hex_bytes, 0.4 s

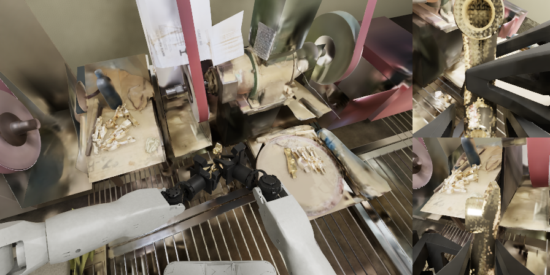R 44 676 336, -70 32 64, 72 30 63, 22. L 40 717 317, 68 31 66, 73 -31 -61, 48. Base. Camera 963, 0 84 54, 100 0 0

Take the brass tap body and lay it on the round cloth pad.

8048017F980F80C804FFF7EB7F87F67E37F681260E800800800
